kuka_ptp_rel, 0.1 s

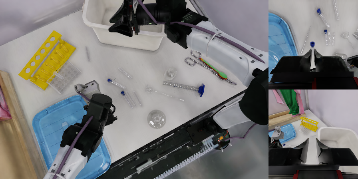R joints 9 98 74 11 -49 -10, 457 -112 253, 51 84 -15, 85 -52 -1, 27. L joints -49 92 57 -27 -10 -40, 241 40 66, 44 -25 -86, -14 -97 20, 10. Camera 141 -27 741, 19 -9 -98, -47 -88 -1

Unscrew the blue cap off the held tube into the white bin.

R: PTP_REL {A1 1.33, A2 -2.31, A3 -3.53, A4 1.99, A5 1.88, A6 0.75}
R: GRIP(28.3)
L: PTP_REL {A1 0.00, A2 -1.33, A3 -2.08, A4 3.97, A5 -0.20, A6 2.45}
L: GRIP(0.0)
